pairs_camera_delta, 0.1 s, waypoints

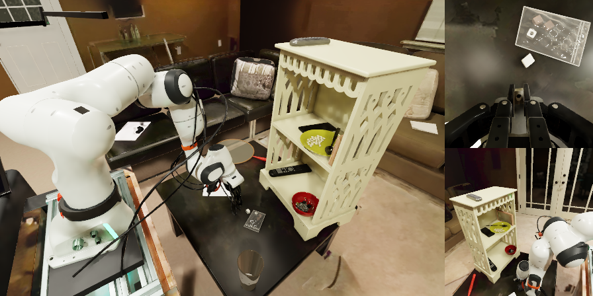R 88 274 1089, 33 81 49, -22 57 -79, 14. Camera 915, -2 -81 -59

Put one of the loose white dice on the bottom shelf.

position x=-1 y=+1 z=-2 rotation rx=+0.2 ry=-0.3 rz=-0.3 grip=-14
